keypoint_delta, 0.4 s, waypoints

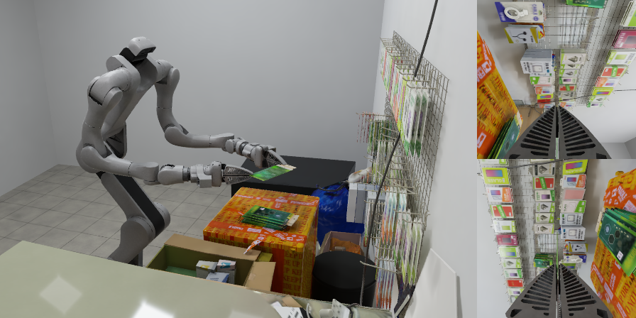R 45 675 1665, 100 0 -1, 0 100 0, 4. L 193 674 1780, 61 0 -79, 0 -100 0, 0. Camera 855, 0 34 94, 100 0 0

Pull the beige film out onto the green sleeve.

R500500500500505500500496500 L546501541499504499499495499
